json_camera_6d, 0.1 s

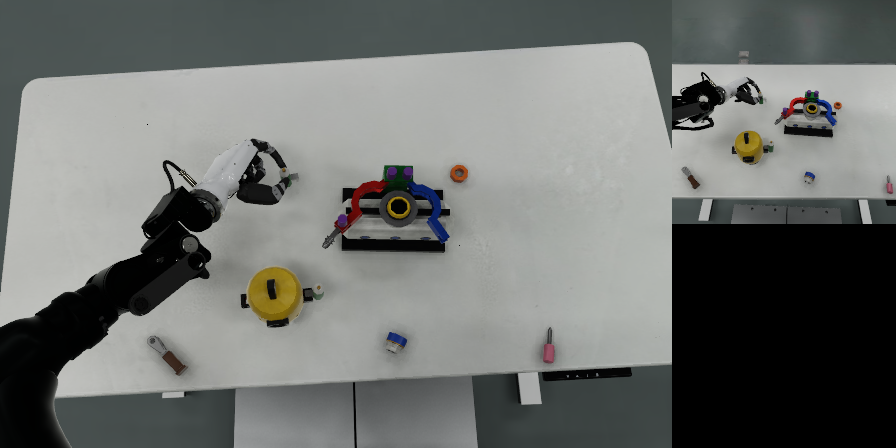R 421 4 731, -80 7 59, 18 -92 34, 27, tips -42 125 188, -45 173 205, -49 122 152, -69 128 142, -89 134 133. L -80 -80 950, 84 -4 54, -23 -93 29, 15, tips 37 103 197, 41 154 210, 44 111 155, 65 115 148, 87 119 142. Camera 959, 0 -30 -95
{"right": {"position": [0.421, 0.004, 0.731], "rotation": [-0.571, -0.379, -0.728, 0.175, -0.923, 0.343], "gripper": 0.027, "thumb": [-0.042, 0.125, 0.188], "index": [-0.045, 0.173, 0.205], "middle": [-0.049, 0.122, 0.152], "ring": [-0.069, 0.128, 0.142], "little": [-0.089, 0.134, 0.133]}, "left": {"position": [-0.080, -0.080, 0.950], "rotation": [-0.486, 0.372, 0.791, -0.232, -0.927, 0.294], "gripper": 0.015, "thumb": [0.037, 0.103, 0.197], "index": [0.041, 0.154, 0.210], "middle": [0.044, 0.111, 0.155], "ring": [0.065, 0.115, 0.148], "little": [0.087, 0.119, 0.142]}}

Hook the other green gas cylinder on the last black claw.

{"right": {"position": [0.421, 0.004, 0.731], "rotation": [-0.571, -0.379, -0.728, 0.176, -0.923, 0.342], "gripper": 0.032, "thumb": [-0.042, 0.126, 0.187], "index": [-0.045, 0.172, 0.205], "middle": [-0.049, 0.122, 0.151], "ring": [-0.069, 0.128, 0.142], "little": [-0.089, 0.134, 0.133]}, "left": {"position": [-0.082, -0.080, 0.950], "rotation": [-0.487, 0.370, 0.791, -0.233, -0.928, 0.290], "gripper": 0.000, "thumb": [0.037, 0.103, 0.197], "index": [0.041, 0.154, 0.210], "middle": [0.044, 0.111, 0.155], "ring": [0.065, 0.115, 0.148], "little": [0.087, 0.119, 0.142]}}
